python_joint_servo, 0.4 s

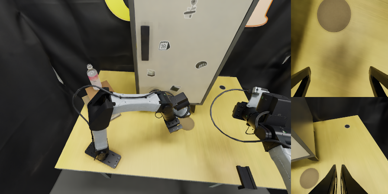R joints 14 71 71 -32 5 4, 376 -235 300, 84 11 -53, 13 -99 -1, 9. L joints -47 102 81 -49 -2 2, 283 19 120, 26 -22 -94, -74 -67 -4, 94. Camera -111 1 781, 58 26 -77, 41 -91 0
right.servo_j([0.241, 1.236, 1.234, -0.561, 0.089, 0.071])
right.gripper.move(0.009)
left.servo_j([-0.813, 1.777, 1.409, -0.858, -0.033, 0.036])
left.gripper.move(0.094)

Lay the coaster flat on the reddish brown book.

right.servo_j([0.095, 1.200, 1.201, -0.602, 0.002, 0.004])
right.gripper.move(0.010)
left.servo_j([-0.815, 2.026, 1.639, -0.963, -0.016, -0.002])
left.gripper.move(0.095)
